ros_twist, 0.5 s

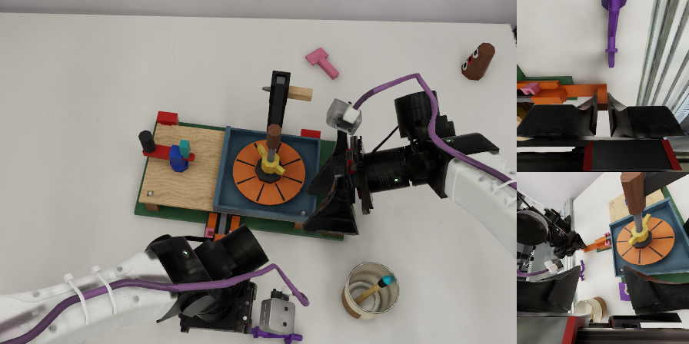R 294 -91 139, -3 93 -37, 84 -18 -51, 90. L 155 61 32, -3 -26 -97, -99 12 -1, 18. Camera -12 22 863, 44 -4 -90, -1 -100 4

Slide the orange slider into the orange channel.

right_twist: {linear: {x: 0.000, y: 0.000, z: 0.000}, angular: {x: 0.00, y: 0.00, z: 0.00}}
right_gripper: {position: 0.091}
left_twist: {linear: {x: 0.026, y: -0.004, z: 0.000}, angular: {x: 0.00, y: 0.00, z: 0.00}}
left_gripper: {position: 0.000}
